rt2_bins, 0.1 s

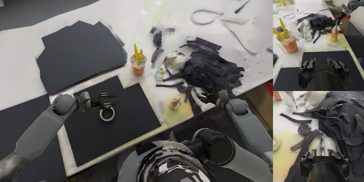R 240 -539 25, 61 4 -79, 7 -100 0, 38. L 399 22 199, -3 -79 -62, -100 4 0, 40. Camera 99 31 1056, 33 -15 -93, -42 -91 0

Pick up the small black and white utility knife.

0 130 128 127 128 127 128 160 128 128 128 128 128 128 154
